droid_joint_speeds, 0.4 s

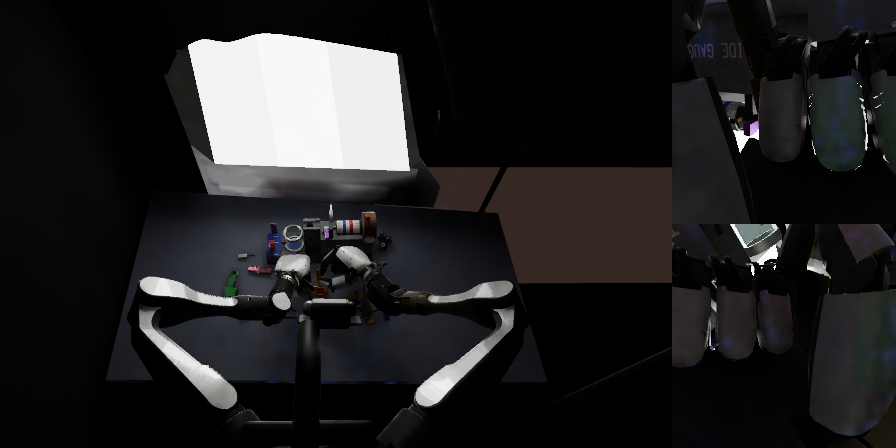R joints -43 -76 62 23 44 -42, 405 21 91, -17 96 -21, -98 -19 -6, 7, tips 30 88 67, 32 55 71, 19 75 5, 35 73 -7, 50 72 -24. L joints 38 -74 50 100 59 -68, 408 57 26, 12 -72 -68, 99 17 -1, 17, tips 39 -98 65, 37 -55 68, 19 -76 8, 34 -74 -5, 46 -74 -24. Camera -130 -3 1137, 57 -1 -82, 0 -100 2

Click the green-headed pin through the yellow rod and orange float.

[0.00, 0.00, 0.00, 0.00, 0.00, 0.00, 1.00, 0.000, 0.000, 0.000, 0.000, 0.000, 0.000, 0.000, 0.000, 0.000, 0.000, 0.000, 0.000, 0.000, 0.000, 0.000, -0.02, -0.04, 0.01, -0.02, 0.03, 0.02, 1.00, 0.000, 0.000, 0.000, 0.000, 0.000, 0.000, 0.000, 0.000, 0.000, 0.000, 0.000, 0.000, 0.000, 0.000, 0.000]
